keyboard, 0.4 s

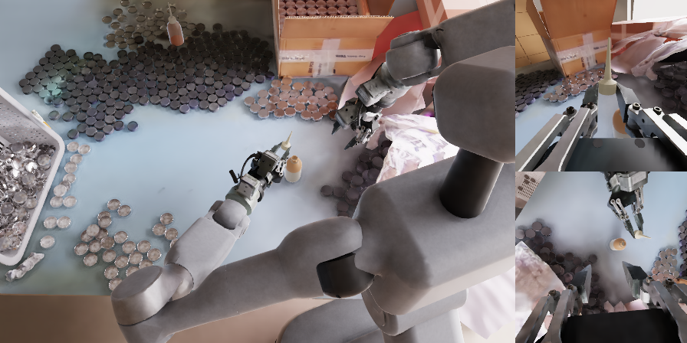R 205 948 670, -31 95 2, -59 -21 78, 47. L 78 1082 741, 49 18 85, 84 14 -52, 23. Camera 1243, 0 85 52, 100 0 0

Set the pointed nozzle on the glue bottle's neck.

R> a10 f17 s8 k1 q10 l2 x1 L> d17 f6 s1 i6 q4 l8 x23
